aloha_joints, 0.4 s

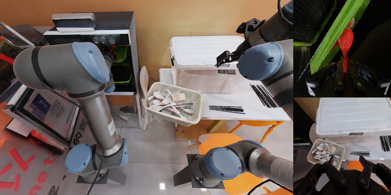R joints -73 -55 -111 -77 82 15, 375 -367 416, 47 0 -88, -2 -100 -1, 88. L joints -77 -109 -121 42 82 -125, 685 291 332, 99 9 -13, 5 58 81, 14. Camera -113 -5 760, 64 4 -77, 3 -100 -2
[-1.344, -1.895, -2.115, 0.733, 1.436, -2.175, 0.16, -1.277, -0.953, -1.943, -1.347, 1.438, 0.269, 1.00]

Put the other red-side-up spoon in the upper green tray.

[-1.355, -1.842, -2.079, 0.511, 1.449, -2.263, 0.01, -1.277, -0.953, -1.943, -1.347, 1.438, 0.269, 1.00]
